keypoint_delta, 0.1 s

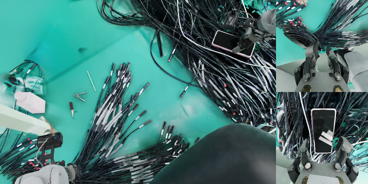R 401 929 480, -29 95 9, 42 4 91, 93. L -216 839 -11, -3 99 15, 97 0 23, 22. Camera 1018, 0 96 28, 100 0 0

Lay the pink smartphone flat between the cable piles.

R500505502496497494501502501 L500500500504500501495500499
